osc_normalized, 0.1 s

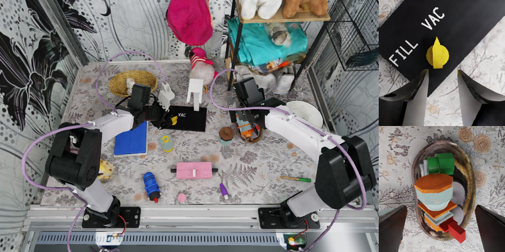R 365 -185 121, 68 -7 -73, 12 -97 20, 82. L 372 122 62, 43 -61 -67, -80 -60 4, 34. Camera -117 6 852, 50 3 -86, 1 -100 -3

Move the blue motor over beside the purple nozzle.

[0.000, 0.000, 0.000, 0.000, 0.000, 0.000, -0.81, -0.122, 0.037, 0.087, 0.011, 0.054, 0.164, 0.24]
